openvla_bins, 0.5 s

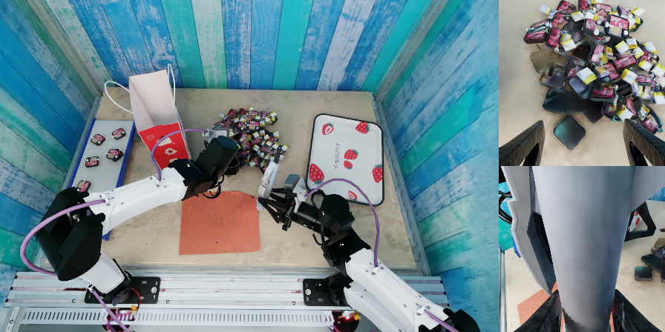R 42 80 700, -87 -37 32, 49 -61 62, 32. L -72 -34 820, 17 -32 93, 98 0 -18, 57. Camera 839, 2 -47 -88

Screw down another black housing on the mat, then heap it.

128 128 128 128 128 128 0 100 161 113 118 120 104 160
